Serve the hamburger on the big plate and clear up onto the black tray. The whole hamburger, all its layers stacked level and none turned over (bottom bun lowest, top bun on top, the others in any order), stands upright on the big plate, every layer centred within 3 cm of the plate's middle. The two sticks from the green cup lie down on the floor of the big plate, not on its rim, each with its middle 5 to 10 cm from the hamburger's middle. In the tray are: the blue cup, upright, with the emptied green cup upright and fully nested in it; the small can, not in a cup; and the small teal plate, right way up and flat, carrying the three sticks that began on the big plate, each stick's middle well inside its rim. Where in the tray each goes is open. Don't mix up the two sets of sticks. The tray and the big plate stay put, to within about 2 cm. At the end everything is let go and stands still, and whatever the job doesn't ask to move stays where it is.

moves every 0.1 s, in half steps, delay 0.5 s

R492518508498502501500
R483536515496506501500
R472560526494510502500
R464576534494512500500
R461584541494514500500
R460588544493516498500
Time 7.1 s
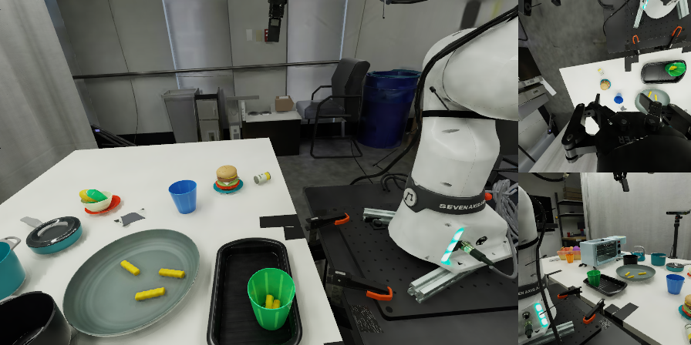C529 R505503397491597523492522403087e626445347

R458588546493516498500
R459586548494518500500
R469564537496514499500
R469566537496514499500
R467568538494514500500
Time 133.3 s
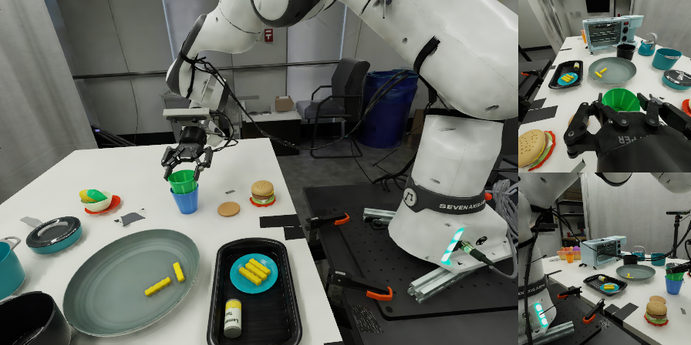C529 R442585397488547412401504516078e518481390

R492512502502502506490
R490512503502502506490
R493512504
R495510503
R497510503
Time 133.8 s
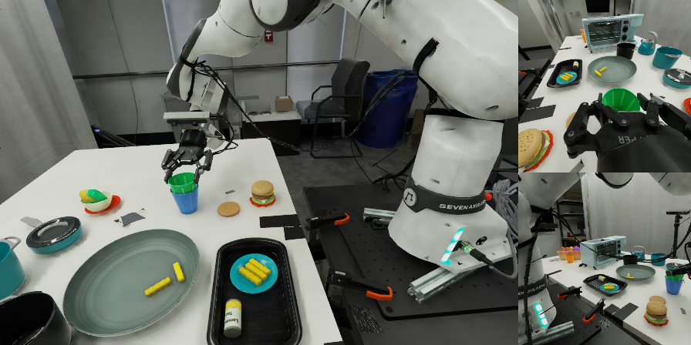C529 R442587397488547412401504516078e518482391

R498510501
R500510500
R500510500
R500508500
R500508500
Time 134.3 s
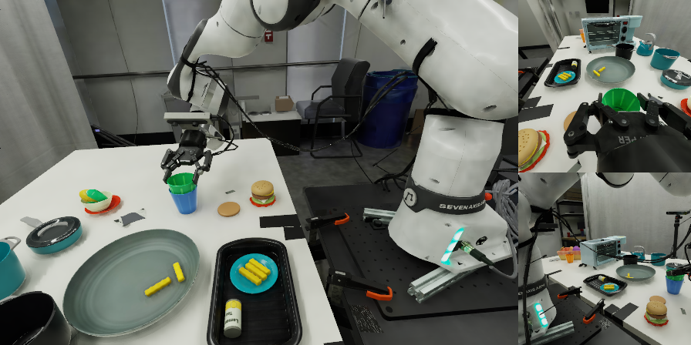C529 R441587397486546412401501516078e518483391

R502508501
R502508501
R502508501
R502508501
R502508501
R502508501502500499514
R502508501502500499510
R502508501502500499510
R503500497
R502488493
R499480496
R499478496
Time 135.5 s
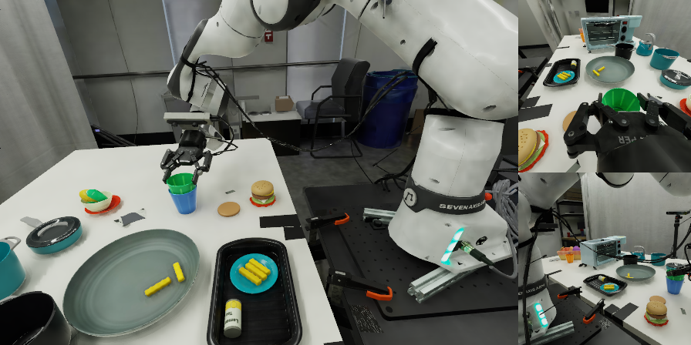C529 R440588397486547413401501517081e518483392

R501480496
R505482495
R505488497
R505494497
R506506500
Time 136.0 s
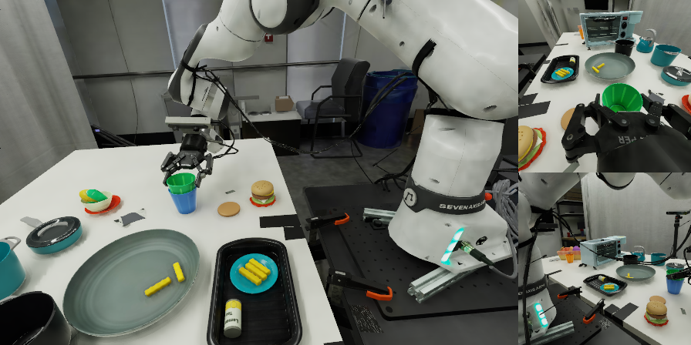C529 R441591398485548413401501517087e517484392

R507516502
R507522504
R506528507
R506530507
R504534509
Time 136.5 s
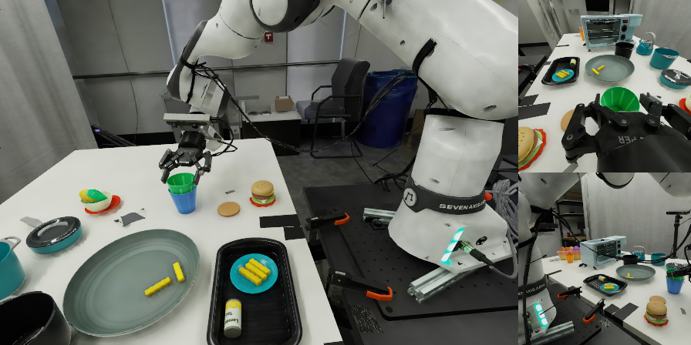C529 R440589397486547413401500516087e518483392

R503534512
R500534515
R498528515
R496524516
R493520514
R493520514
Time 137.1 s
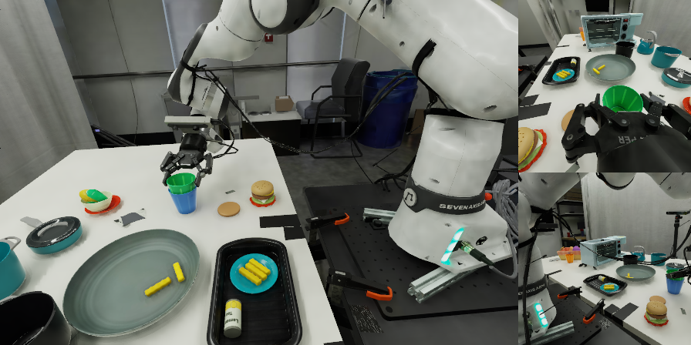C529 R441590397486547413401501516087e517484392

R493520514
R495518512
R496514509
R497510505
R498504501501500502478
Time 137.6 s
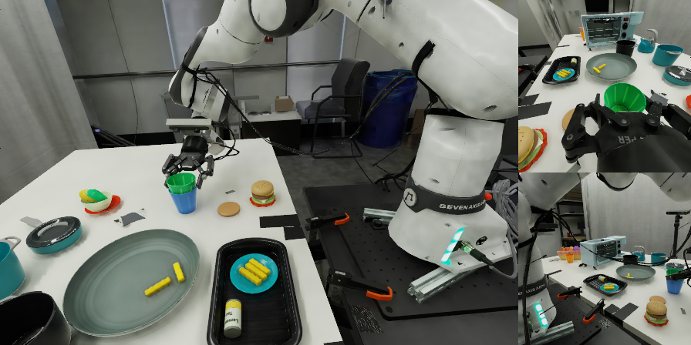C529 R442592397486546412401502516087e517485392

R498498499501500502478
R499496498501500502481
R499496498500500500488
R499496496500500500488
R499496496500500500488
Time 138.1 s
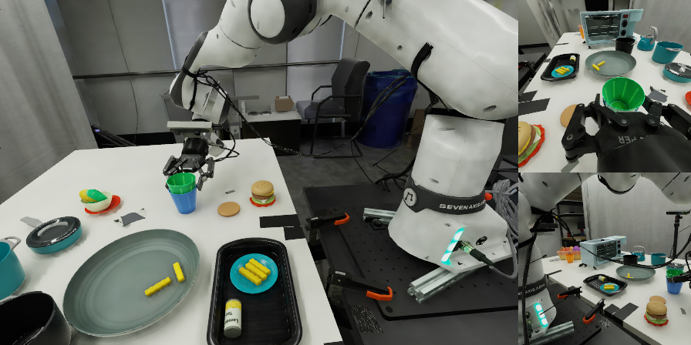C529 R441595399486547413401502517086e517488393

R499496496
R501496498
R502496499
R502496499
R502496499
R502496499
R502496499
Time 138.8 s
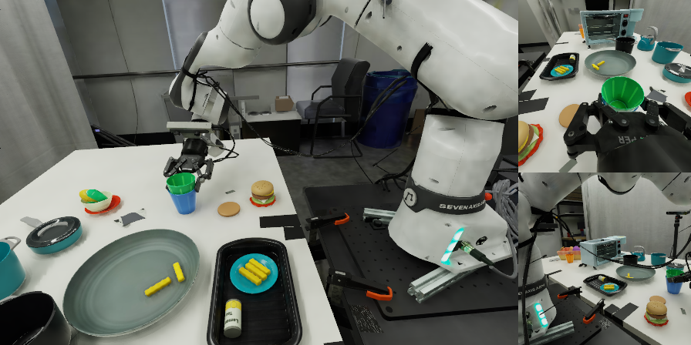C529 R441595399486547413401501516078e517488393

R502496499
R504496499
R504498499
R504500499
R504500499
R504500499
R504500499
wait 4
R500480500
R500460500
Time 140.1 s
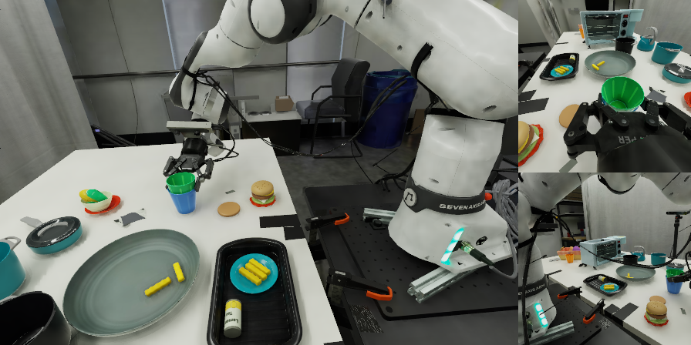C529 R441595399486547413401501516078e517487393

R509424485
R519394472
R536400447
R549416427499498498490
R559440412
R548468429
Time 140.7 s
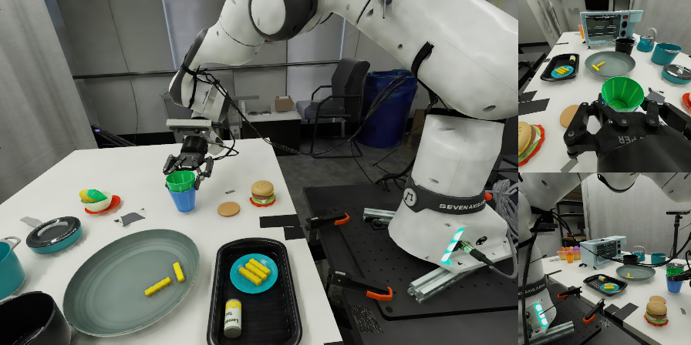C529 R441592399486547413401500517078e518485392

R550488431
R552498430502498499490
R557502425
R544500441
R544498439
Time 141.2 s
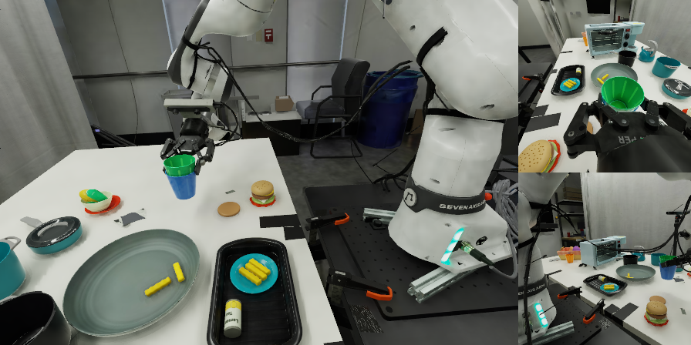C529 R446577390487547413401501516078e523470387

R543494435
R549494427
R537494443
R536494439502502506490
R535492437502504506490
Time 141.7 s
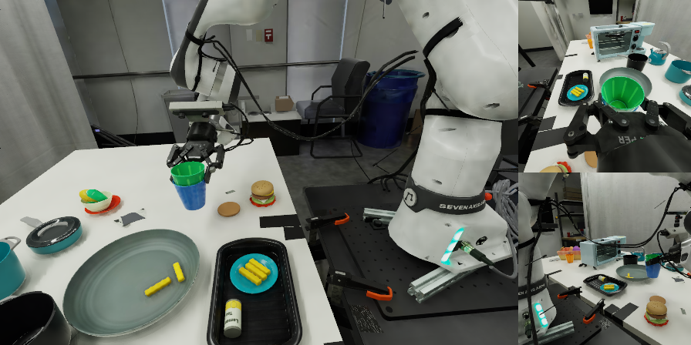C529 R455576377489547412401503514078e527461380

R539494428500504506490
R526492443500504506490
R528492441500504506490
R529492438502506506490
R535492431502506506490
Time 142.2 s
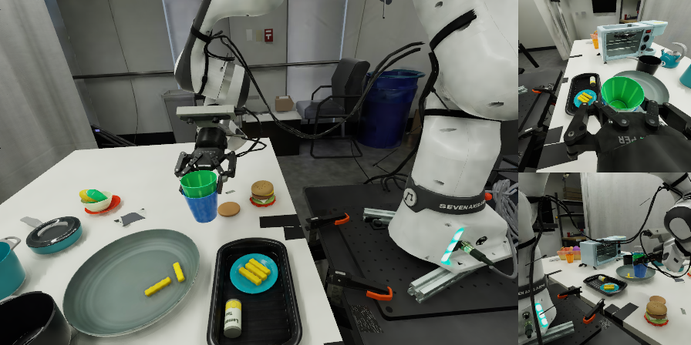C529 R464576365491547412401504512078e532454375

R525492446502506506490
R526492441502506506490
R527490439500506506490
R533492431500506506490
R523492446500504506490
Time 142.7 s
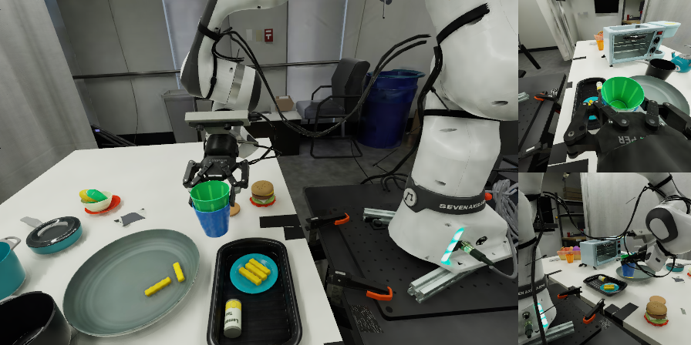C529 R472576353492547412401504511078e536449371

R524492444502504506490
R523492440502506506490
R529492430502506506490
R521492445500506506490
R524496444500506506490
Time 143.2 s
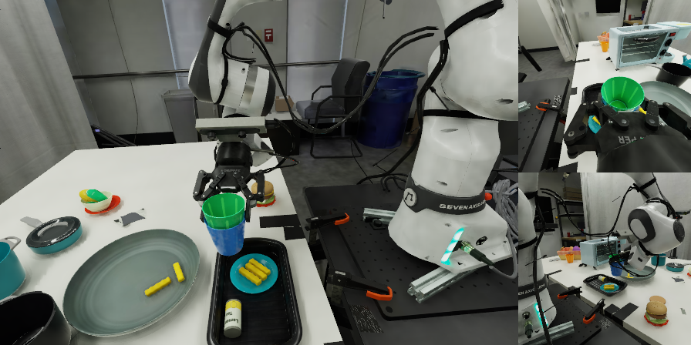C529 R481576340492547412401504511078e542444366

R524498442500506506490
R530504432502506506490
R519502447502504506490
R516520450502504506490
R509532456500504506490
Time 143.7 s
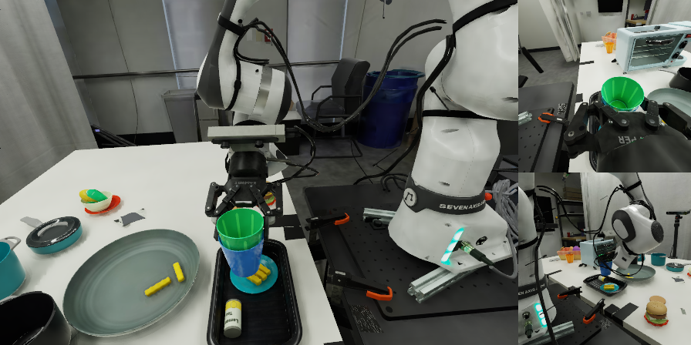C529 R489577328493547412401504510078e547441361

R506542459500506506490
R502542468499504504490
R493548481
R481548493
R475548498499506504490
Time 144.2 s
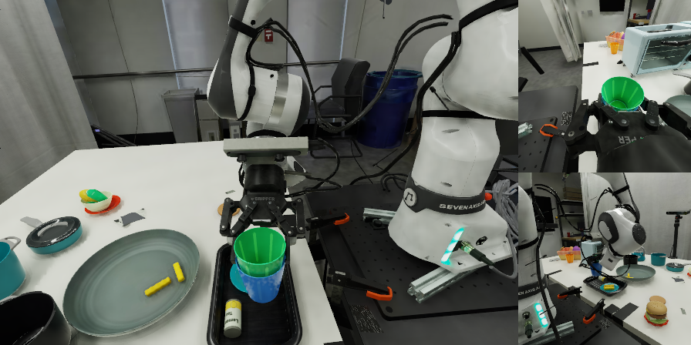C529 R497579317493548412401503510078e550439358

R471544499499506504490
R467540500499504504490
R467532500
R465530501
R465530501
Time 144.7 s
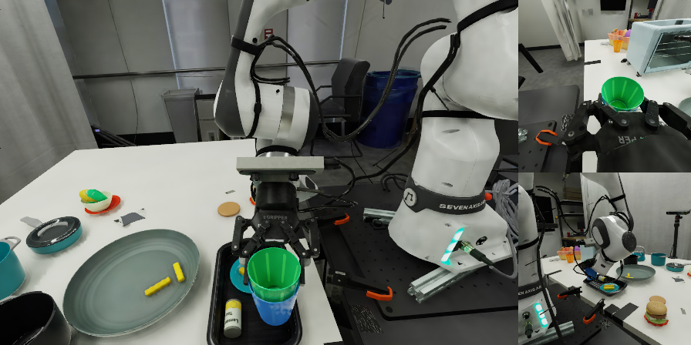C529 R501585312493548412401503510078e546441357

R465532501501506504490
R467534500501506504490
R469528500
R469524500
R468518502
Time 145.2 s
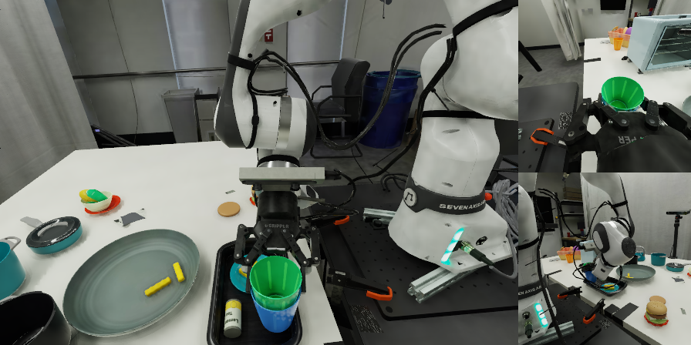C529 R502589312492547412401502510078e541444358

R468516502
R469516502
R469516502
R475514500499502502514
R484512500498502501509
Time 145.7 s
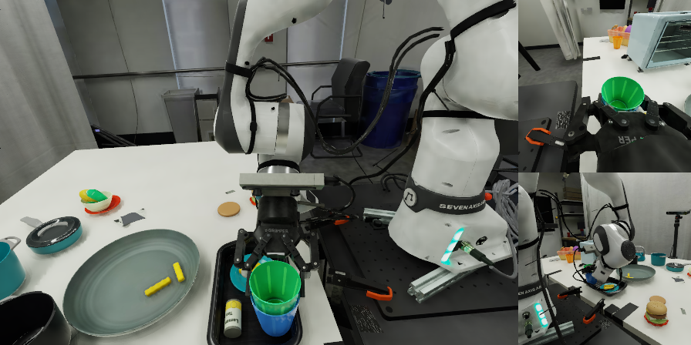C529 R501591312492548412401502511078e538445358

R490508503500500500509
R497502503
R501498504
R503494503
R502494501
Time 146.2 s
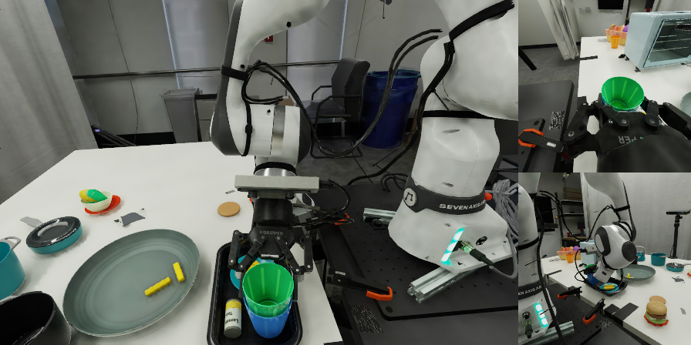C529 R498593312490548413401501512081e536446358

R502494501
R504494499
R504494499
R504494499
R504494499
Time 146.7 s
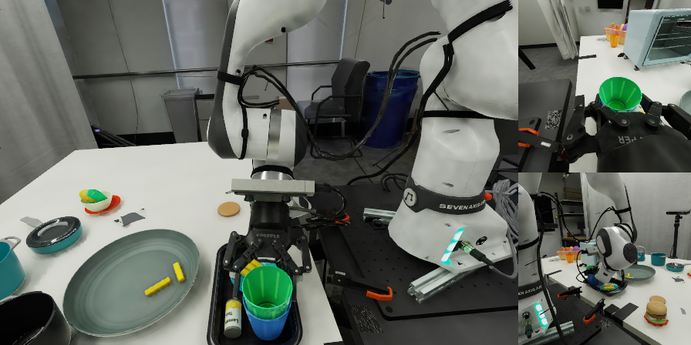C529 R497594312490548413401501512087e535448358

R504494499
R504494499
R504494499
R502494501
R502496501
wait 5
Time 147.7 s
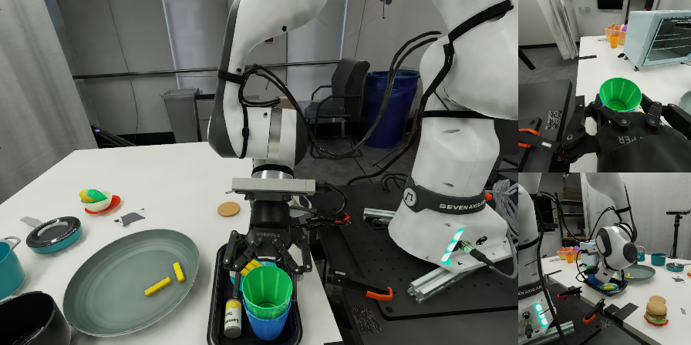C529 R497593312490548413401501512087e535447358

R503494520
R504486540
R507472564
R505460579501504498500
R503462565
R491462567515506496500
R481462569530504494500
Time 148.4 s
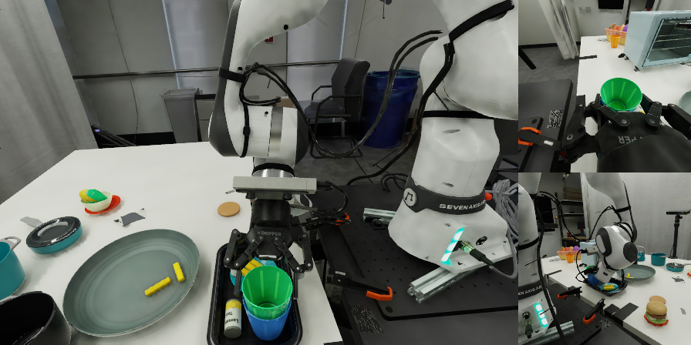C529 R498593313491548413401501511087e536447358

R480470557530502496500
R474478565534502495500
R472492574536502495500
R471506586540502494500
R467516594540502494500
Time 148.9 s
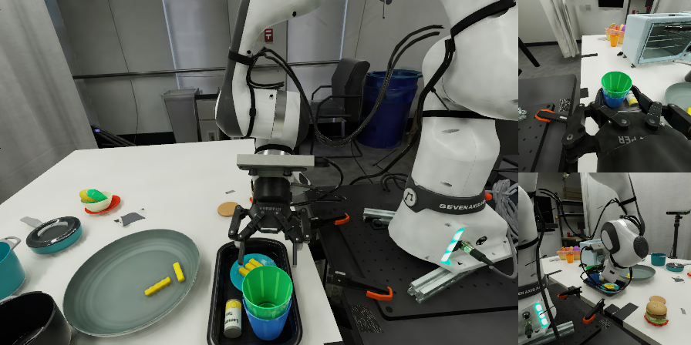C529 R498588326491551414401501511087e542443361

R461520595538504494500
R455522597536504495500
R460518575528502497500
R458520577530502496490
R458522582531502494490
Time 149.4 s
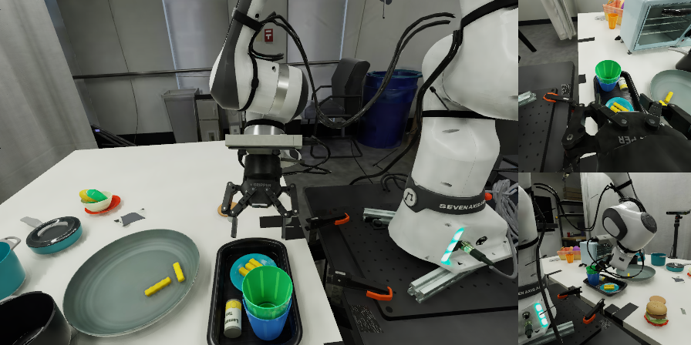C529 R495585339492568427401501511087e553438359

R454526591535502493493
R458524575528502495500
R456528578528502495500
R456532584530502494500
R453534595534502495500
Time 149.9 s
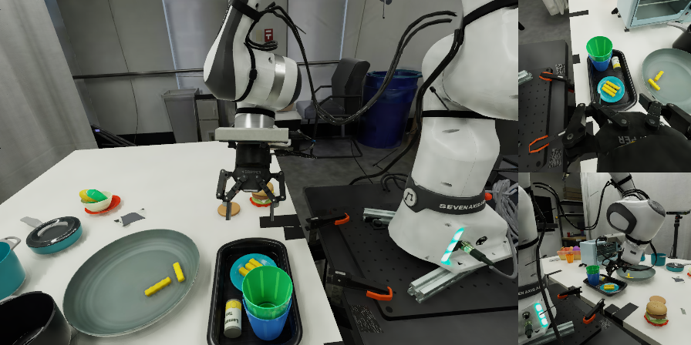C529 R490588354493581442401500512081e554438360

R456532576528502495500
R456532578530502494500
R454534583531502494500
R450536594536502495500
R455532574528502497500
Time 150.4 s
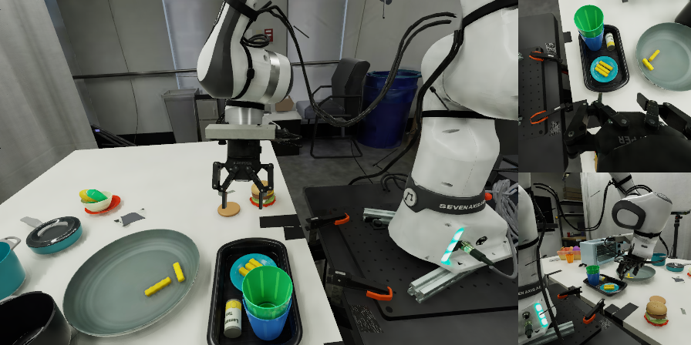C529 R485589369495590457401500512078e552438360

R458538569528500495500
R461542564528500495500
R461544562528500495500
R463542555524502498500
R465538547520502499500
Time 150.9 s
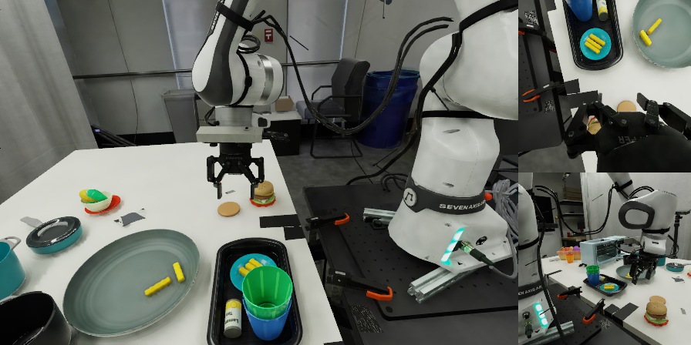C529 R480592383497597475401500512078e548440361

R470538537518500497500
R474536528514500498500
R477536521512500499500
R477536516512500499500
R477534516512500499500
